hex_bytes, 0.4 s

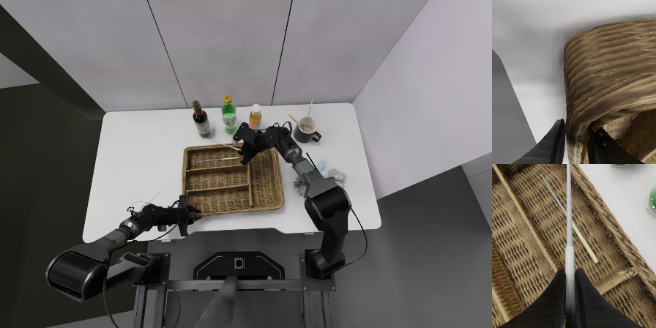R -12 858 369, -53 84 12, 42 14 90, 6. L -182 944 142, 52 84 16, -9 -13 99, 17. Camera 1012, 1 94 35, 100 -1 0

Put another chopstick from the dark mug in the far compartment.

93C7DD9658CD798479FFF800800800800800800EC9
